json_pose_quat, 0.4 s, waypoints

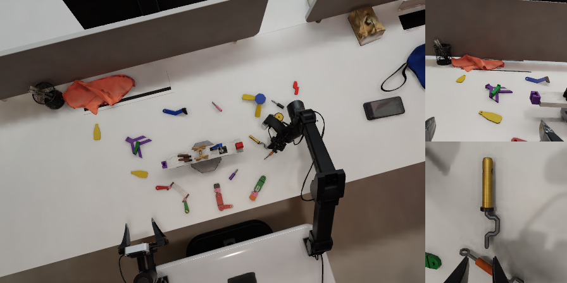R 411 -251 42, -13 52 -85, 52 -69 -50, 22. L 247 292 174, 100 -5 -2, -4 -100 5, 88. Camera 277 27 1353, 16 -4 -99, -26 -97 0
{"right": {"position": [0.411, -0.251, 0.042], "rotation": [0.277, -0.920, -0.278, -0.015], "gripper": 0.022}, "left": {"position": [0.247, 0.292, 0.174], "rotation": [0.035, 0.715, 0.003, 0.698], "gripper": 0.088}}

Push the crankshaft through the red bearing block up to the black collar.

{"right": {"position": [0.411, -0.245, 0.029], "rotation": [0.276, -0.922, -0.271, -0.015], "gripper": 0.021}}
